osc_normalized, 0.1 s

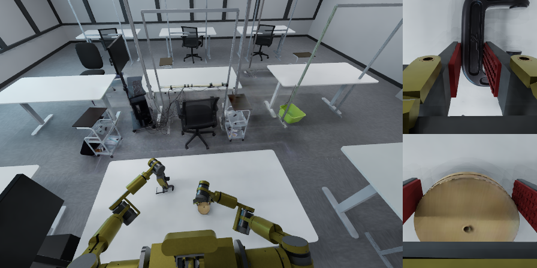R 408 -70 30, 5 0 -100, 1 -100 0, 82. L 569 218 35, 1 -10 -99, -99 -14 0, 21. Camera -55 -27 1261, 70 -5 -72, -7 -100 0

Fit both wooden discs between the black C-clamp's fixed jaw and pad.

[0.043, -0.029, 0.036, 0.001, -0.033, -0.001, -0.73, -0.064, -0.077, 0.044, -0.011, -0.007, 0.215, 1.00]
